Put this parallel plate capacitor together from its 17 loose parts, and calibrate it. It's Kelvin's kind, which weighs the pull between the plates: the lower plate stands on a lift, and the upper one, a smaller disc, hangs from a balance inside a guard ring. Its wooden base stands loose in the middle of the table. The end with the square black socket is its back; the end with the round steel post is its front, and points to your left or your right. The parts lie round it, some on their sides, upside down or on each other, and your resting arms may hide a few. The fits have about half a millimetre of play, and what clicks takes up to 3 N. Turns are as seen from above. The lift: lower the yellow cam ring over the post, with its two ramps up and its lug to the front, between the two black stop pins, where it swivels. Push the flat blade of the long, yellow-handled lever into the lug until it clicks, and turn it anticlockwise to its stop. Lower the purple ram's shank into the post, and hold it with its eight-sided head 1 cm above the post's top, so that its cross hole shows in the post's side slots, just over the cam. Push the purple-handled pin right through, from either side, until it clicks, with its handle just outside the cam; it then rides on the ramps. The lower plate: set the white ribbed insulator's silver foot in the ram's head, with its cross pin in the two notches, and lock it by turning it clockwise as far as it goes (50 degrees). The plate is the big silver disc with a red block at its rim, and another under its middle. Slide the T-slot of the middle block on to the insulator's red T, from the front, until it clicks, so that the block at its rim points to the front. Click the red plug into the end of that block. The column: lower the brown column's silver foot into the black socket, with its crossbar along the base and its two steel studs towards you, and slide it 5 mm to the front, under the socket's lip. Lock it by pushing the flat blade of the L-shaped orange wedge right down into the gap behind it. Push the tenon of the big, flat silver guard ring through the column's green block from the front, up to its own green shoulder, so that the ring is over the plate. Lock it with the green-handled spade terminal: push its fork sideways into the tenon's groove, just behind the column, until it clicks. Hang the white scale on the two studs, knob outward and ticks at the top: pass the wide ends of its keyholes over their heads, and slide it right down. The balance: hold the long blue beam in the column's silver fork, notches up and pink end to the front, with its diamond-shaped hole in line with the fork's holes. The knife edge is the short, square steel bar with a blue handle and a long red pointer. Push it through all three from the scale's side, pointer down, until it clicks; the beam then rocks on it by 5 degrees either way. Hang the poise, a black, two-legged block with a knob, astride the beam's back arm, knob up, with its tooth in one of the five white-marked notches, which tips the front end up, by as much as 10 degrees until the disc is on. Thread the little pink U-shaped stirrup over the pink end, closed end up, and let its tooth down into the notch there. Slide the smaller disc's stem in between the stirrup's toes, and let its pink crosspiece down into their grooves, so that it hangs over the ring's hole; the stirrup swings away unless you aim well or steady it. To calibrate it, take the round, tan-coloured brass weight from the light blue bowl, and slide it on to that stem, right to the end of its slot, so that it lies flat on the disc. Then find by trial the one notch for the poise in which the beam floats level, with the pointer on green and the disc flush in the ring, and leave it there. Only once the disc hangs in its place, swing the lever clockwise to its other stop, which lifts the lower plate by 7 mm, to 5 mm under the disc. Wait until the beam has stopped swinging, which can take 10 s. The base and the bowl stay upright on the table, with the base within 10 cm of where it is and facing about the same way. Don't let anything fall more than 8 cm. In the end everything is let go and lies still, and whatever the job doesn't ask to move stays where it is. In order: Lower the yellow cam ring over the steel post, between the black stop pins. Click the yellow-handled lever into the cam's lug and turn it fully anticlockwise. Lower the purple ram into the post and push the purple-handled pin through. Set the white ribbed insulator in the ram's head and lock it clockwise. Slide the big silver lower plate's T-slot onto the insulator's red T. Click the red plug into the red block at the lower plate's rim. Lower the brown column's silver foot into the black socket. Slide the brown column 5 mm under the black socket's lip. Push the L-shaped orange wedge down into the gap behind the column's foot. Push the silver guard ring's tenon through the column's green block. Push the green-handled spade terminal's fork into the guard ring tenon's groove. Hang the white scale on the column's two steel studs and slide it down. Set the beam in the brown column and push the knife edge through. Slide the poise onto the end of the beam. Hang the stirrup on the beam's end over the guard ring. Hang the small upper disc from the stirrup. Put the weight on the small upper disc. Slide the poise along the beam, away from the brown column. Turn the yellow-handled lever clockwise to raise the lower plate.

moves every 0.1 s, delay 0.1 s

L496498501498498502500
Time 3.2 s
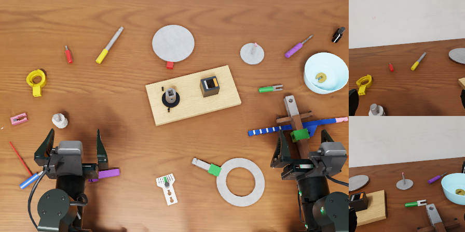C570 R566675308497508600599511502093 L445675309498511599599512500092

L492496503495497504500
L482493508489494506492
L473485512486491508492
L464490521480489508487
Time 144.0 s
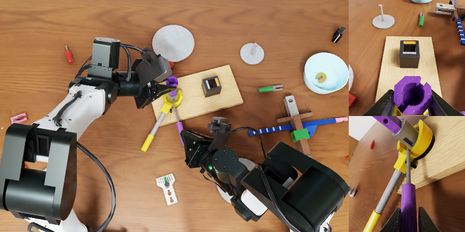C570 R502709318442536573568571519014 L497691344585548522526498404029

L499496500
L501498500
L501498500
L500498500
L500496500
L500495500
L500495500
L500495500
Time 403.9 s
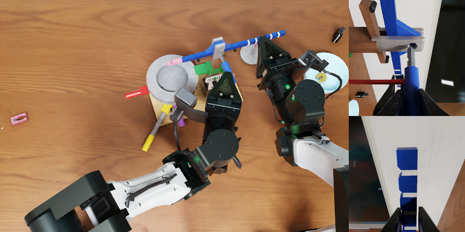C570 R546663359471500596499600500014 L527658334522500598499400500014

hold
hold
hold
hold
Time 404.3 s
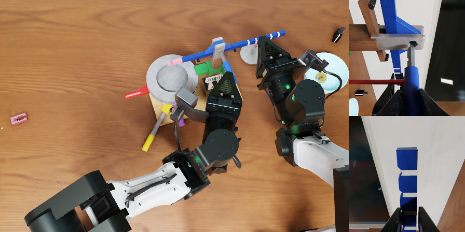C570 R546663359471500596499600500014 L527658335522499598499400500014

L500499501
L500499502
L500499502
L500499502
L500499502
L500499502
hold
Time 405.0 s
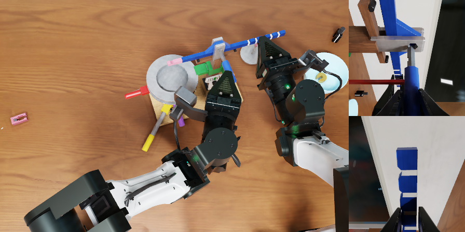C570 R546663359471500596499600500014 L527658335522499598499400500014

L501499501
hold
L501499501
L501499502
L501498502
L500498502
L500497502
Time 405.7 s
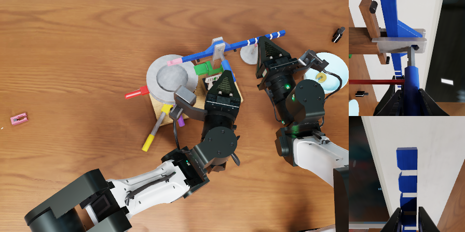C570 R546663359471500596499600500014 L527658335522500597499400500014

L500497503
L500497503
L500497504
L499497505
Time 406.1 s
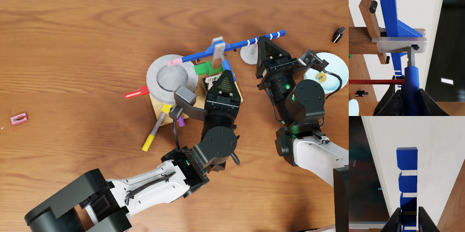C570 R546663359471500596499600500014 L527658335523500597499400500014

L499497505
L499497505
L499497504
L498497504
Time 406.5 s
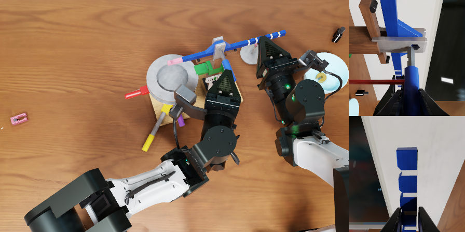C570 R546663359472500596499600500014 L527658336524500597499400500014

L498497504
L498497504
L498497504
L498497504
L498497503
L498497503
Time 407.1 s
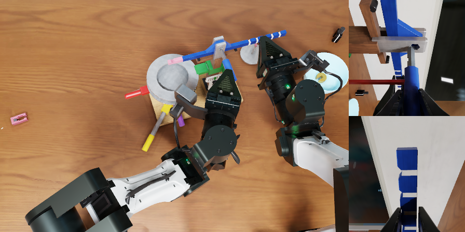C570 R546663359473500596499600500014 L527658336524500597499400500014

L498497503
L498497502
L498498502
L498498502
L498498502
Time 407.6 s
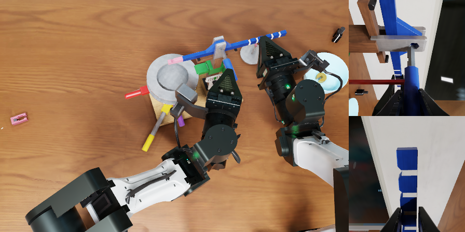C570 R546663359473500596499600500014 L528658336524500597499400500014

L498498501
L498498501
L498498501
L498498501
L498498501
L498498501
L498498501
L498498500
L498497499500499500490
L498497499
L497497499
L497497500
L497497501
L497498502
L497498503
L497498503
L497498503
L497498503
L497498503
L497498503
L497498503
L497498503
L497498503
L497498503
L497498503
L497498503
L497498503
L497498503
L499498499
L501498497
L502498494
L503498493
L502498493
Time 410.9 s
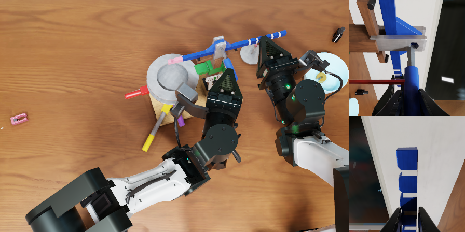C570 R546664359472500596499600500014 L528658336523500597499400500014

L503499492
L502498494
L501499496500499500490
L501498496
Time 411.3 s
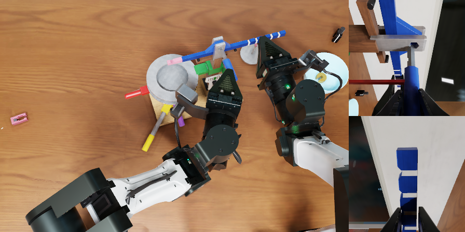C570 R546664359471500596499600500014 L527658336523500597499400500014

L501498497
L501499497
L500498497
L500499497
L500499497
L500499497
L501499497
L501499497
L500499497
L500499497
L500499498
L500499498
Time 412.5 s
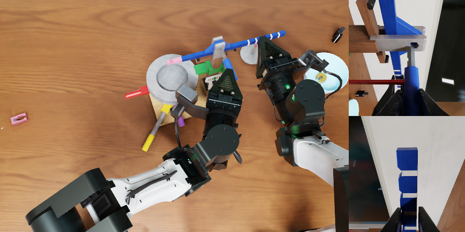C570 R546664359471500596499600500014 L527658336522500597499400500014

L500499498
L501499498
L501499498
hold
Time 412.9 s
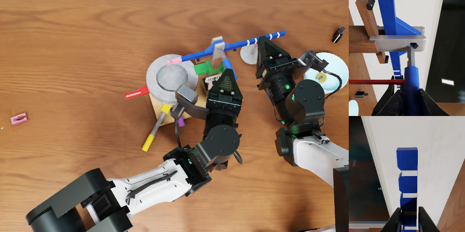C570 R545664359470500595499600500014 L527657336520500598499400500014

R503500501 L503501498
R504500501 L504501498499503501490
R504500501 L504501498499503501490
R504500501 L502501499501503500490
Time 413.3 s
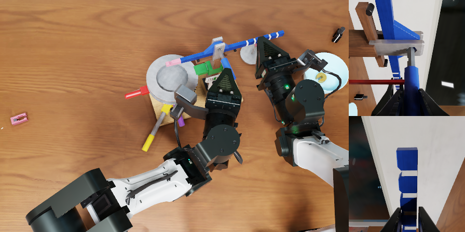C570 R545664359470500595499600500014 L526658336520500598499400500014

R504500501 L499500500502502499490
R503500501 L498502501
R503500501 L497505503
R503500501 L497505504
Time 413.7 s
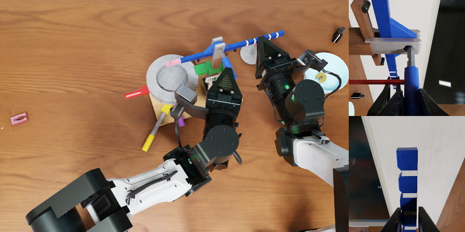C570 R545664359470500595499600500014 L527657336521498598497400499014

R502500501 L496505505
L496505507
L495505508
L495505508
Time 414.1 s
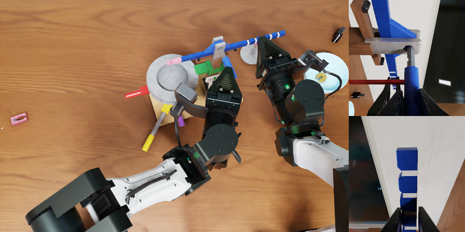C570 R546664359471500596499600500014 L527657337522498598497400499014

L495505507
L495505506
L495505506
L495504506
L495505506
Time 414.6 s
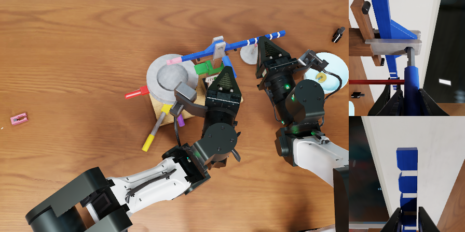C570 R546664359471500596499600500014 L526657338522498598497400499014

L496504504
L497504503
L497504503
L497504503
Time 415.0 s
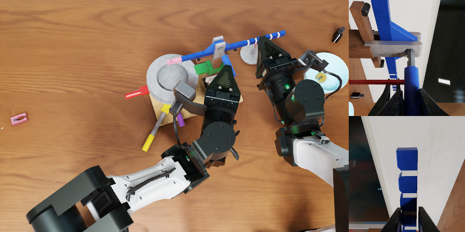C570 R546664359472500596499600500014 L526657338522498597497400498014

L497504502
L497503502
L497503502
L497503502
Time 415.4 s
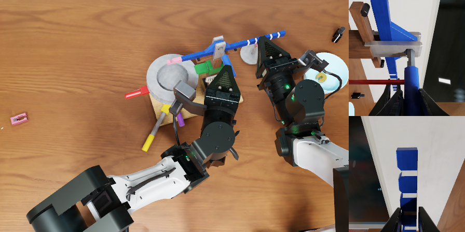C570 R546664359472500596499600500014 L527657338523498597498400498014

L497503502
L497503502
L497503502
L497503502
L497503502
L499504499499499501490
L501504496498500501490
L503504494
L503504493
L503504493
L503504493
L504504492
L503504493
L502503495
L500503496498500501490
L500503497
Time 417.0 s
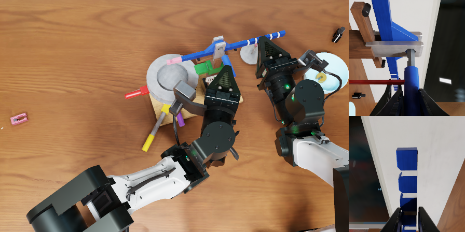C570 R546664359471500596499600500014 L526658338523499597499400499014

L500502498
L501500498
L501500498
L501500498
L502501498
L502500497
L502500497
L502500497
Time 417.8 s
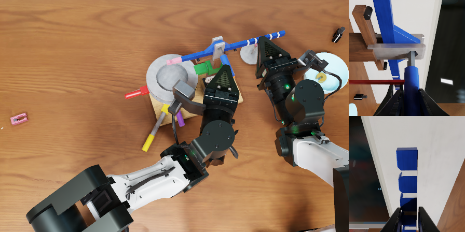C570 R546664359471500596499600500014 L526658338522499597499400499014

L502500497
L502500498
L502500498
L502500498
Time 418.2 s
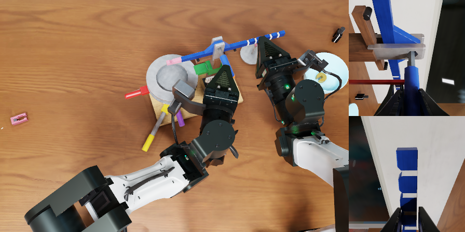C570 R546664359471500596499600500014 L526658338522500597500400500014

L502500498
L502500498
hold
hold
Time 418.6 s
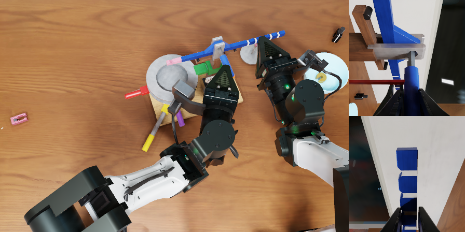C570 R546664359471500596499600500014 L526658338522500597499400500014

L498500502
L497500505501499499490
L497500506
L497500508
L497500510
L496500512
L496500514
